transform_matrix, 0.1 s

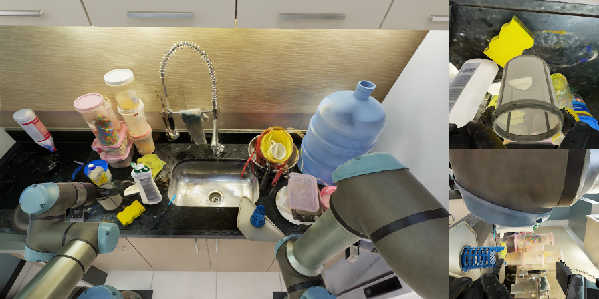R 261 -327 192, 28 96 -2, 7 0 100, 65. L 377 431 194, 57 1 -82, -6 100 -3, 78. Camera -66 -38 928, 68 0 -74, 1 -100 1
right matrix: -0.957 0.073 0.282 0.261 0.283 0.000 0.959 -0.327 0.070 0.997 -0.020 0.192; gripper: 0.065
left matrix: -0.822 -0.056 0.567 0.377 -0.063 0.998 0.006 0.431 -0.566 -0.030 -0.824 0.194; gripper: 0.078

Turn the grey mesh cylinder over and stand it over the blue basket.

right matrix: -0.954 0.240 0.181 0.298 0.208 0.092 0.974 -0.316 0.217 0.966 -0.138 0.193; gripper: 0.088
left matrix: -0.812 -0.109 0.573 0.352 -0.150 0.988 -0.024 0.381 -0.564 -0.105 -0.819 0.237; gripper: 0.038
